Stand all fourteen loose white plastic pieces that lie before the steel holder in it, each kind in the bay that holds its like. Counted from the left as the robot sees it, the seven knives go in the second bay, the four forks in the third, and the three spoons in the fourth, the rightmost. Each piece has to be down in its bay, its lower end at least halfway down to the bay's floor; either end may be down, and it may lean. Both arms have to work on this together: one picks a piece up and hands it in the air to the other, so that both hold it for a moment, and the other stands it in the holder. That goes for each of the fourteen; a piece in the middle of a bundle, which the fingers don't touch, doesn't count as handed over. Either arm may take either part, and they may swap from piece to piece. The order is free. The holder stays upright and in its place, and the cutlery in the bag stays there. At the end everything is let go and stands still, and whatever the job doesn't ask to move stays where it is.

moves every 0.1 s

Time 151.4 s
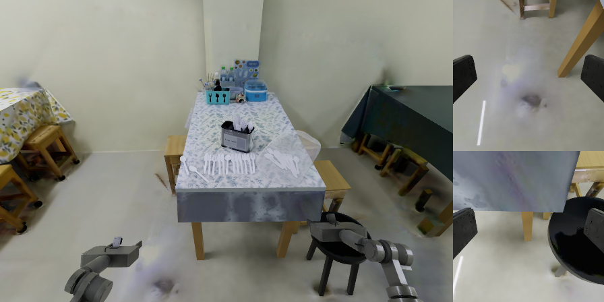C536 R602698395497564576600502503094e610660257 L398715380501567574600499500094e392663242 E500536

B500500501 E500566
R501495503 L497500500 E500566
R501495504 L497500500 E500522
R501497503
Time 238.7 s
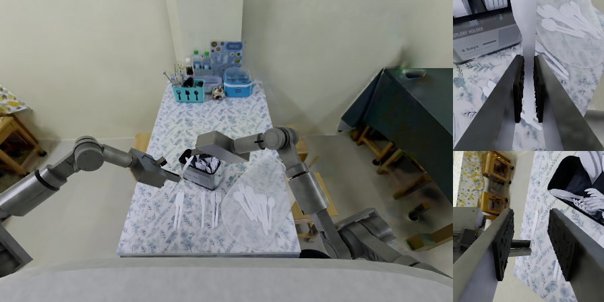C550 R471655376428560534567572517029e570640291 L454676364564575516554472421008e353632292 E500549

R494506500497502503500 L497490510501507496493
R484512507 L499497503
R481514509
R480513508
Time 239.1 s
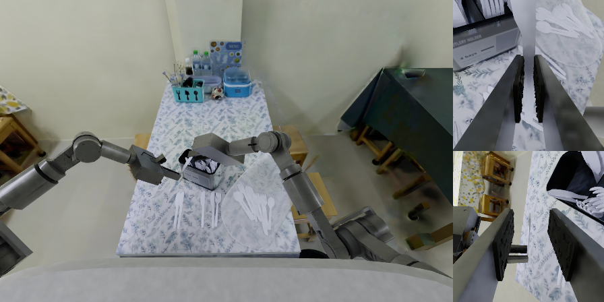C550 R466661379427560534567573515029e568639292 L453675365566574514550470419008e353630294 E500549

R489506505500500500471e499494506
R498500501500500500471e505498505
R499498500500500500492
hold
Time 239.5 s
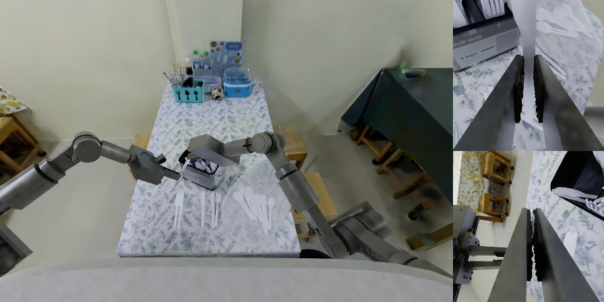C550 R463662379427560534567573515001e567638293 L453675365566574514550470419008e353630294 E500549

hold
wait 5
R500499500500500500507 L500499500500500500517
L500499500501500500517
R498490504504498497500 L493492498500500500506
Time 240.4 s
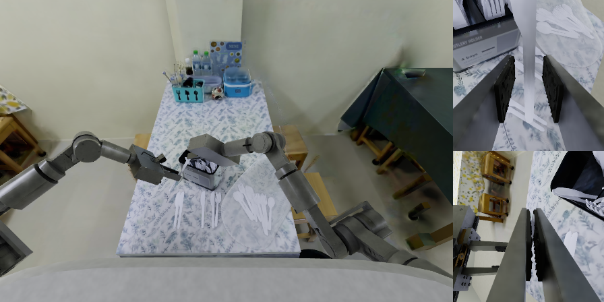C550 R464661380428560534567572516002e567637294 L453674365566574514550470418023e352630294 E500549

R498481507508497495500 L487485497
R495465512515494490500e503480524 L484484496
R493454516521491485500e500470532 L484483496
R492451517524490484500 L491490498
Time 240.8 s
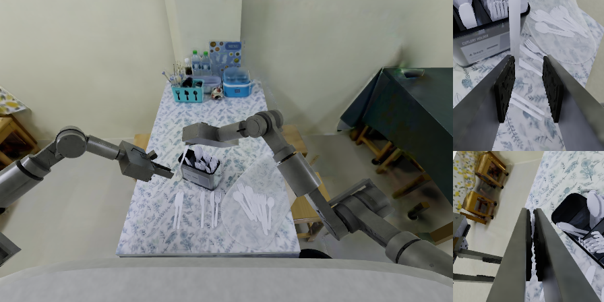C550 R462646386434562543576553539002e568629304 L447668364566574514550470419023e347626293 E500549

R491455513523490484500 L498497500
R492465513522490484500
R494475514522490484500
R497487515521491486500e495491505
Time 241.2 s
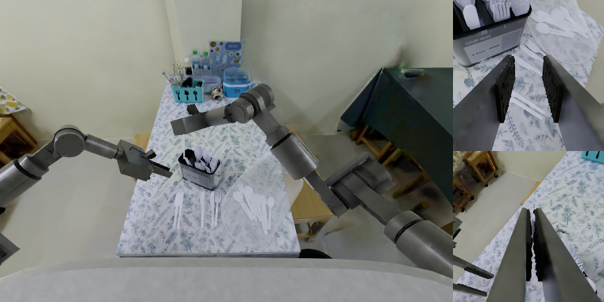C550 R460632392442561554576516563002e566618312 L446667364566574514550470419023e346626293 E500549

R500497517520492487500e496499499
R500503512514494490500
R500503508508496493500
R501509504504498497500
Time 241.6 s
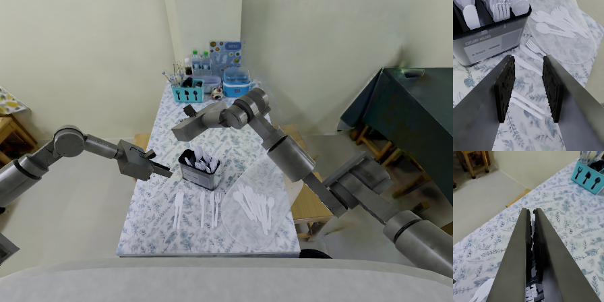C550 R460634396445558560571495570002e565618312 L446667364566574514550470419023e346626293 E500549

R501516501e496512489
R502530502e496518484
R501541502
R502551501
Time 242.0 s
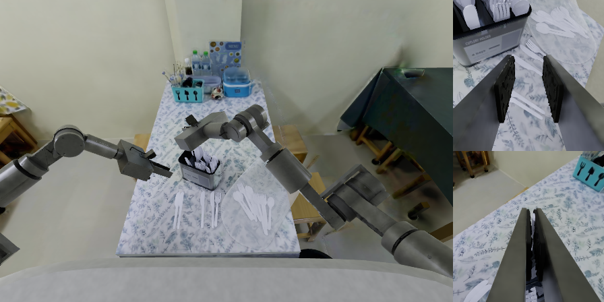C550 R459648398445557561571493571002e565625306 L446667364566574514550470419023e346626293 E500549

R503557502
R503557502
R503552502 Le496496500
R502535500 L504506498498496502500e501499502
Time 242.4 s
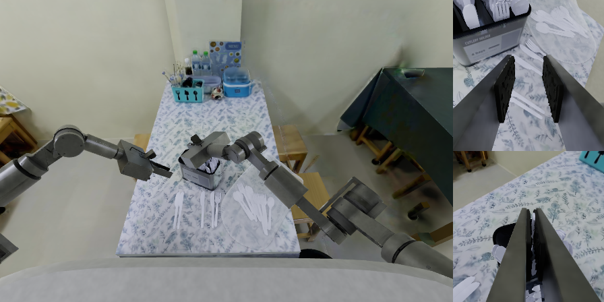C550 R461671399445558561571494570002e566631301 L447668364565574515552470420023e347626294 E500549

R501520500 L509511496496492505500
R500508500500500500514 L518521491492486510500
R499501500500500500507 L524530488489480514500
R500491500 L527532487489479516500
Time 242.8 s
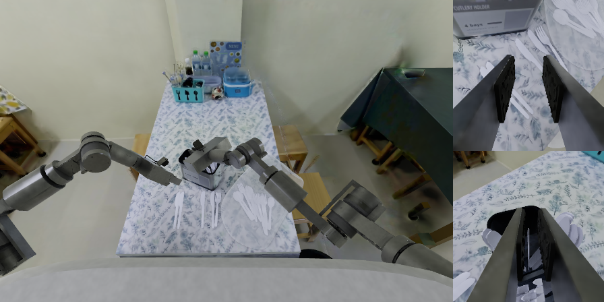C550 R462676399445558560571493570009e566632300 L454678360547586518575471441023e360631297 E500549

R500483500 L528531487488478516500
R506473505494500498540 L528531487487478516500
R513465508489501495540 L529531487487477516500e580516506
R512471509491501496540 L529531486488478516500e584514499
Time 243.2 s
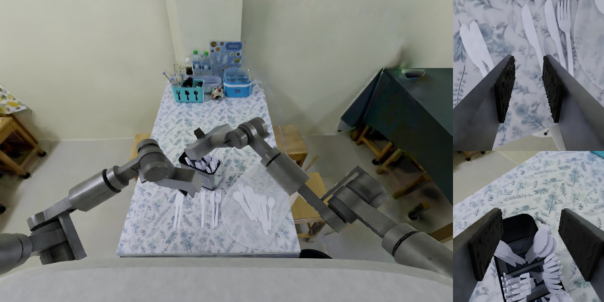C550 R465663401448566555571497570056e565625306 L465693354518598511596485477024e390637302 E500549

R509485507492500497531 L532532484487478515500
R504493504496500498515 L525536489490483511500
R500496501e494499497 L522541491493488508500
Re495503495 L513535496497494505500e530502492
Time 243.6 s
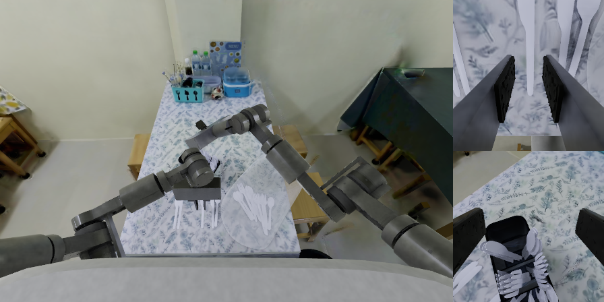C550 R467661403450570552572499570079e564620309 L473708350500600500600500502024e413638302 E500549

L507525499e515505491
L501517500
L496513500
L496508501
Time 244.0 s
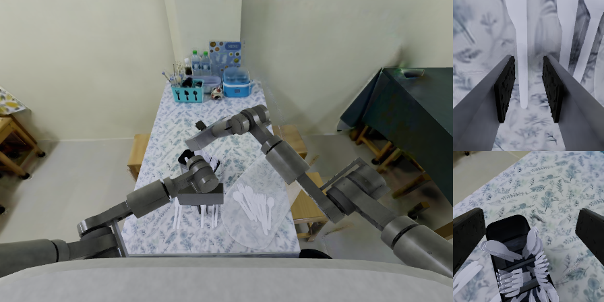C550 R467661403450570552572500570079e563621309 L475716349500600500600500502024e417639299 E500549

L497505501
L499503501
hold
hold
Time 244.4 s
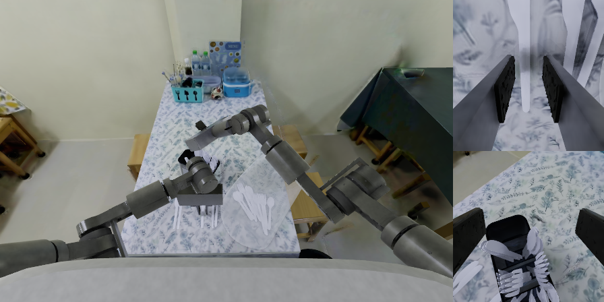C550 R467661403450570552572500570079e563621309 L475717349500600500600500502024e416640299 E500549

hold
L498503500
L496506500500499500500
L497507500
L499506500
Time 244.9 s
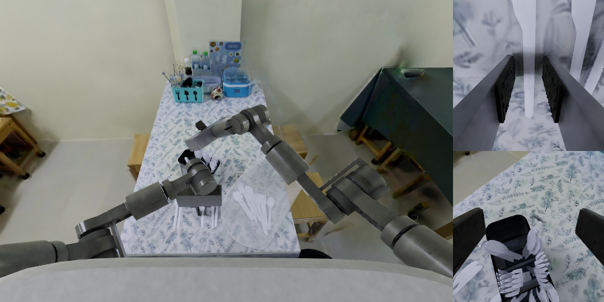C550 R467661403450570552572500570079e563621309 L474720349500600500600500503024e416640298 E500549

L500504500
L500502500
hold
hold
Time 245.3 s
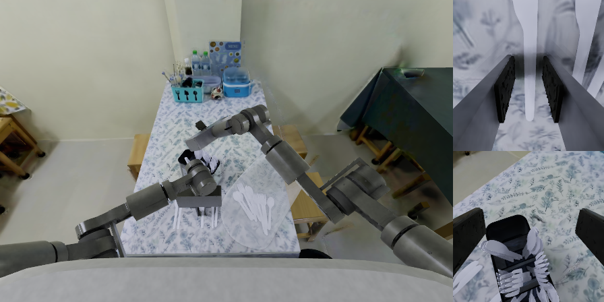C550 R467661403450570552572500570079e563621309 L473721349499600500600501503024e416640298 E500549

L500500501500500500476
L500500501500500500476
L500500500500500500493
L500500500500500500493
L499500500500500500493
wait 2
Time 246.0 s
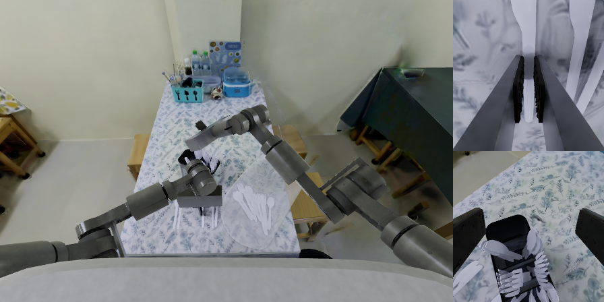C550 R467661403450570552572500570079e563621309 L474721349500600500600500503008e416640298 E500549

R501499497498501502460 L497491495504500500493
R502498494496502504460 L495481491508500500493
R503497489492505508468 L490466484513503499493
R504496484488508511484 L485453481518506497493e471529460
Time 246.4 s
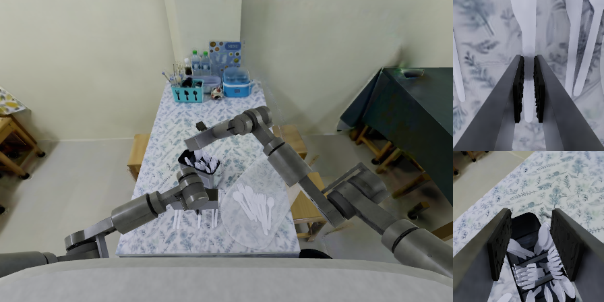C550 R467659398446569548574512566031e564624307 L471709345502599516600498500008e406646291 E500549

R506496480486509513495 L481453491517514492493e463524463
R506495478484510514500 L481456501514520489493
R507495478484510515500 L480460512510524487493
R506494478485510515500 L482464517508527486493e441490500
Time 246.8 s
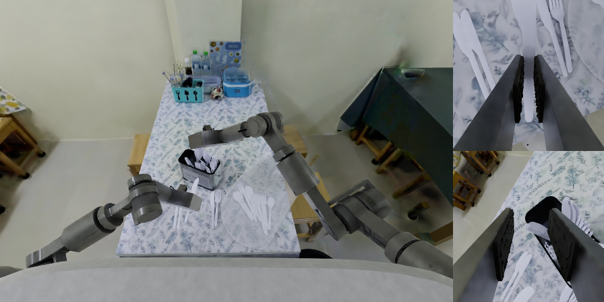C550 R469657389438567541577543547029e567631301 L463691346527592529592484465008e383650284 E500549

R507495478484510514500 L481466524508526486493e442484502
R506495477484510515500 L483468526507526486493
R505496479485509514500 L481472531507526487493
R505496481487508512500 L482475534507526486493
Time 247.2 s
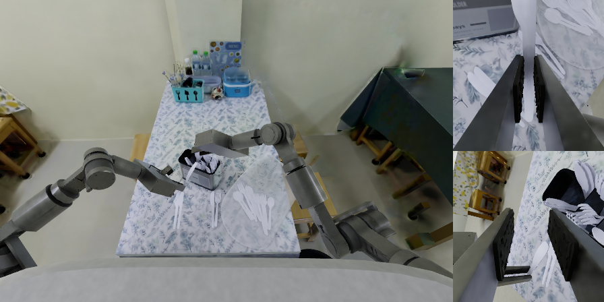C550 R471655379429561535570567524029e569638294 L457679358557579520564472428008e361639288 E500549

R504497487491506508500e509509492 L487482526505519489493
R503498492495503505500e511505498 L491488519503511493493
R494506500 L497494509501505497493
R484513507 L499497503
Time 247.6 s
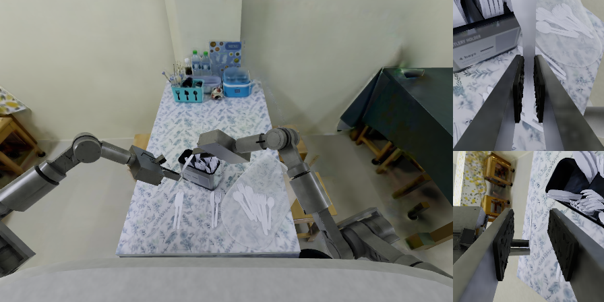C550 R471656378427559534566573515029e571640292 L453675365566573514550470418008e354632293 E500549

R482515510 L501498500
R480513509
R489506505500500500471e499494507
R497500501500500500471e504497505
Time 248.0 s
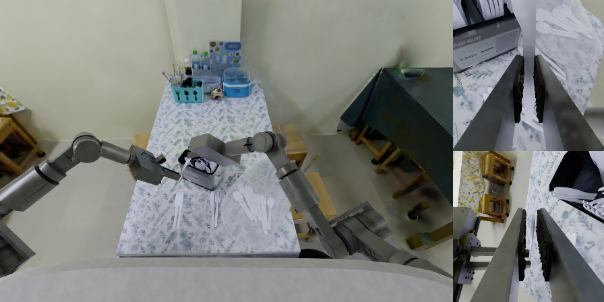C550 R464662379427560533567573515008e567638293 L453675365567573514550470419008e354632293 E500549

R499498500500500500491
hold
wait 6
R500499500500500500507 L500500500500500500517
L500500500500500500517
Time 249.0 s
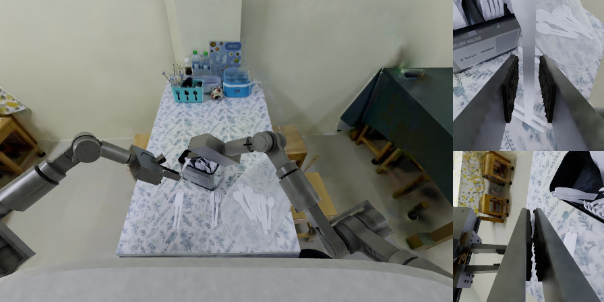C550 R464661379427560533567573515002e568637294 L453675365567573514550470419020e353631293 E500549

R499491504504498497500 L492491498500500500506
R497482507508497494500 L485483497
R495466512515494490500e502479524 L483497492495490507500
R493454516521491486500e500470531 L484513486489481513500
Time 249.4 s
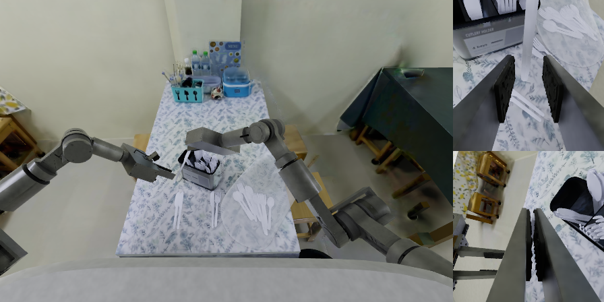C550 R464655383431562538572564527002e569633299 L448671364562576517558470424023e350629293 E500549

R492452516523490484500 L491526484488479516495
R491455514523490483500 L496534485487476517495
R492466513523490484500 L499535485486476517494
R494476514522490485500 L499535485486476518495
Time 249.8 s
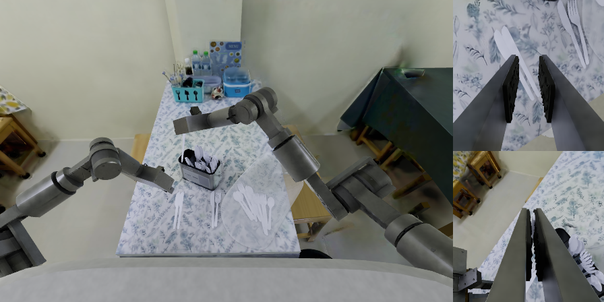C550 R460634391440562551577525559002e566620311 L444687355530594515590477463016e364635296 E500549

R497489516520491486500e493490504 L499535484486476518500
R499497518519492486500e494497499 L500533484487476517500
R499501512513495490500 L499539487489480513500
R500502508509496494500 L497545489491485511500e539515492
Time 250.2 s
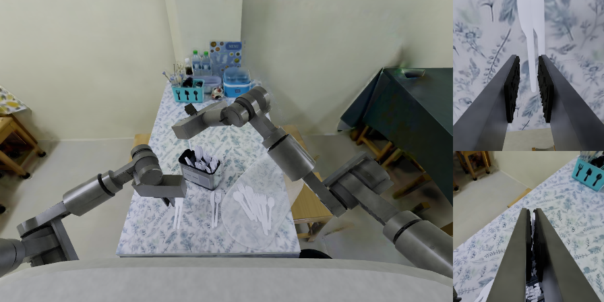C550 R460634397445558560572497570002e565619311 L443704350503600502600497497015e382640298 E500549

R501510504505498497500 L496537494495492506500e525514488
R501517501e497512489 L499527497
R501529502e496517485 L499518499
R501541501 L502510500
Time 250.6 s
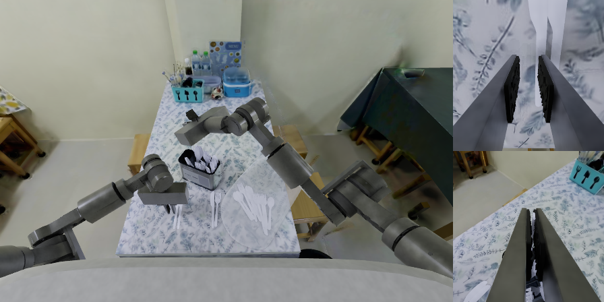C550 R460643399445557561571493570002e565623308 L442714348500600499600500502015e388643295 E500549

R503551501 L503507500
R503557502 L502505500
R502557501 L502503500e507504495
R503553501 L502503500e508504495
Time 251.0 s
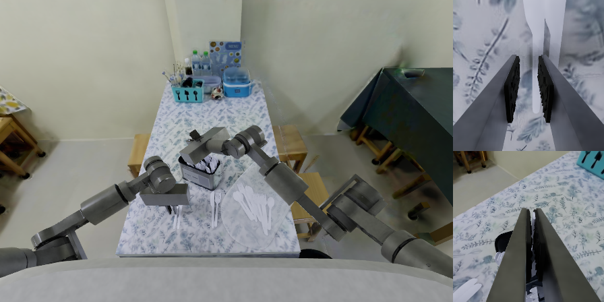C550 R461666399445557561571493570002e565630302 L443717349500600500600500502015e390644294 E500549

R501535501 L503502499
R500520500 L502501499
R500508500500500500514 L501501500
R500501500500500500507
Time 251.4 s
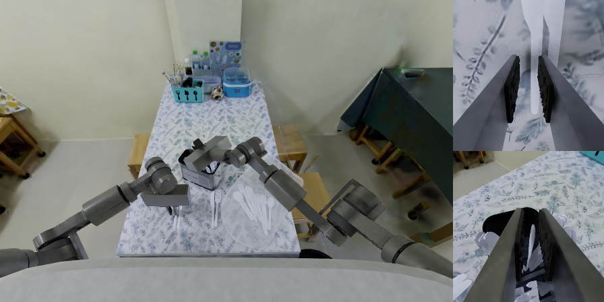C550 R462675400446558561571493570010e566632300 L444717348500600499600500502015e390645293 E500549

R502483500498500500500
R504466500496500499500
R510465501490500496540
R516471500485500494540
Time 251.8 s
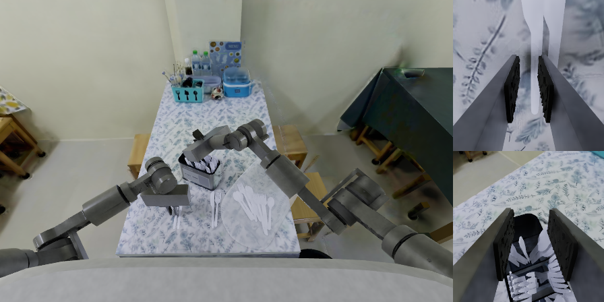C550 R463666399447564555570497571028e565627305 L444717348500600499600500502015e391645293 E500549

R509481501492500497540e494482511
R501494501499500499531e495497500
R499501499500500500515
hold
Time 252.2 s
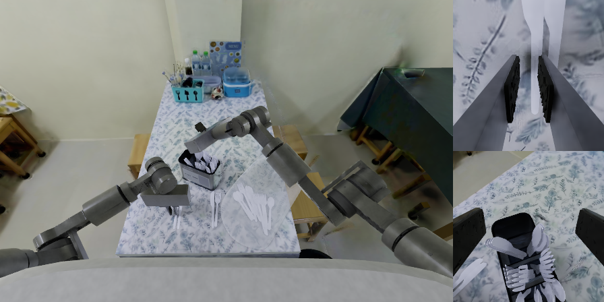C550 R467660400449569551571500570079e564622308 L444717348500600499600500502015e391645293 E500549

hold
hold
L503501500500500500485
L505503500500500500485
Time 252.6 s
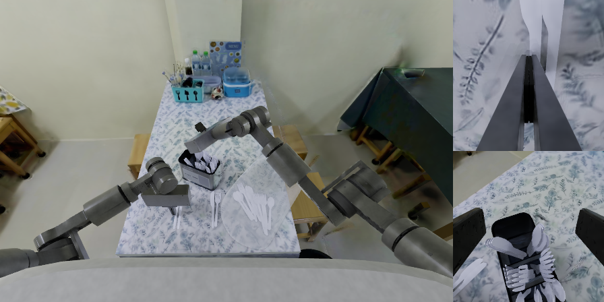C550 R467660400449569551571500570079e564622308 L444718349500600499600500502000e391645293 E500549

L503505500
L501507501
L500505500
L500502500
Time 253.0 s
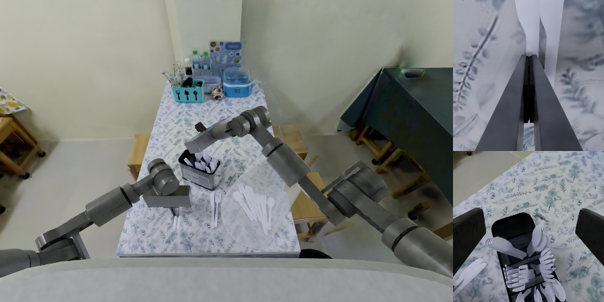C550 R467660400449569551571500570079e564622308 L445720349500600499600500502000e392645293 E500549

L496501500
L492500500
L490500500
L489500499e496502495
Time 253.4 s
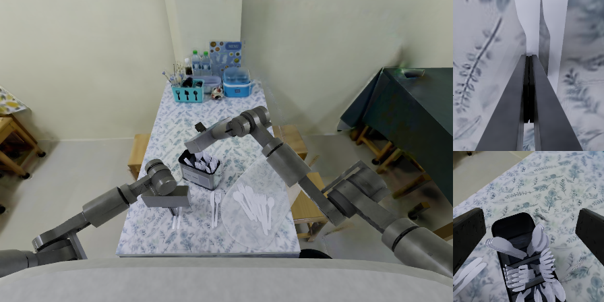C550 R467661400449569551571500570079e564622308 L443720349501600500600499501000e390645292 E500549

L493496499e499501497
L498492500
L497486500500500500522
L496480500500500500522
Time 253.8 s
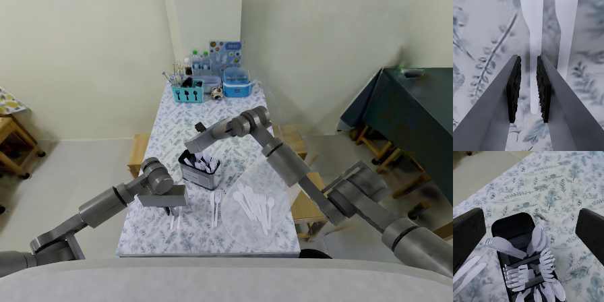C550 R467661400449569551571500570079e564622308 L441716348500600500600500501017e389646292 E500549

L499493500500500500508
L504507500
L504507500
L502505500
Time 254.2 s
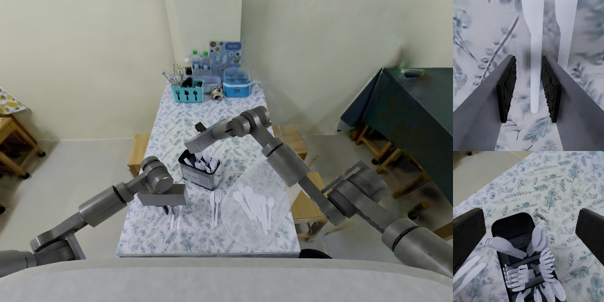C550 R467661400449569551571500570079e564622308 L441717349500600500600500502021e389646292 E500549

L501502500
hold
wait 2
L502502500
L505505500
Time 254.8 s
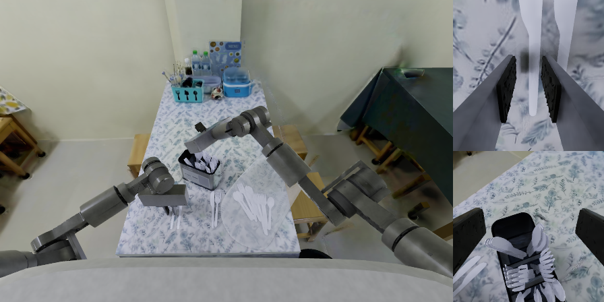C550 R467661400449569551571500570079e564622308 L442718349500600500600500502021e390646292 E500549

L504506500
L501506500
L500505500
L500503500
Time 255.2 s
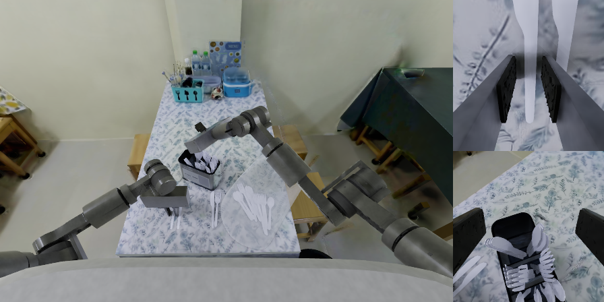C550 R467661400449569551571500570079e564622308 L442721349500600500600500502021e391646292 E500549

hold
hold
L500500500500501501478
L500500500500501501478
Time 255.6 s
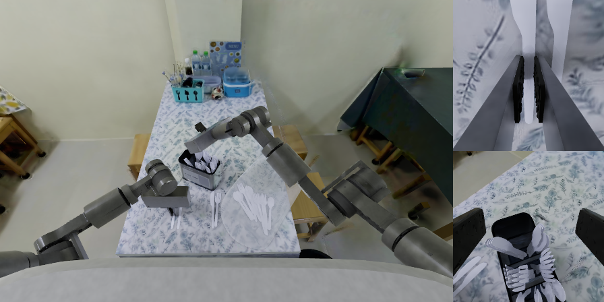C550 R467661400449569551571500570079e564622308 L443721349500600500600500501008e391646292 E500549

L500499500500500500493
L500499500500500500493
L500500500500500500493
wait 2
R501499496497502502460 L500489501506500500493
R502498493494504505460 L500479501513500500493
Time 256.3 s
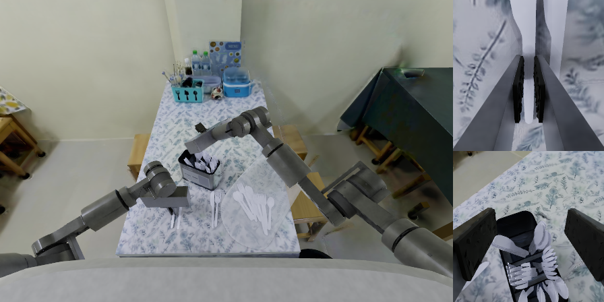C550 R467661399449570550572502570059e564623308 L443719349500600504600500501008e390647290 E500549

R504496486489507510469 L502464503518507496493
R505495480485509514484 L505450505522515492493
R507495478483511516494 L507450507517522487493e460501480
R507495476482512517500 L508453509510528485493e458490493
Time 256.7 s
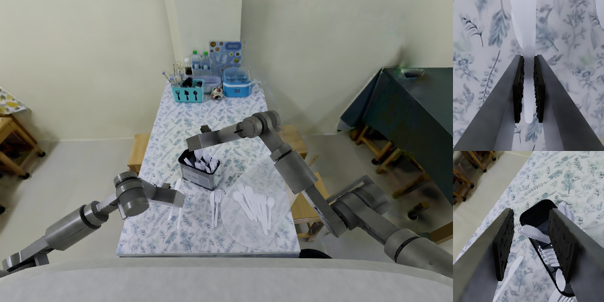C550 R468658391441569543577530556029e567628304 L446701351517594528597490477008e376650281 E500549

R507495476482511517500 L509455513508529484493
R506495476482511517500 L510455516508529484493
R506495477483511516500 L509460522508528485493
R506495478483511515500 L510463527508529484493
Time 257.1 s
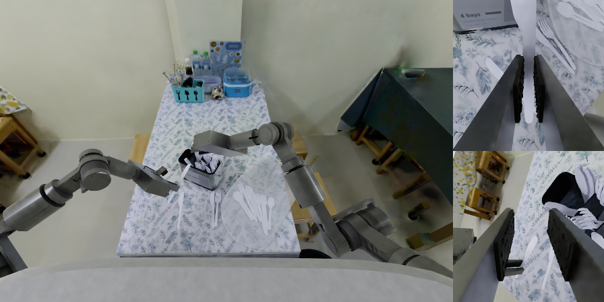C550 R470655380430562536571565526028e569638295 L452681359555581521566473430008e356637288 E500549

R505497484488507510500 L506473523505521488493
R503498490493504506500e509507495 L504482518503513492493
R493506499497502503500e505500502 L503491509502507496493
R485513507 L501497502
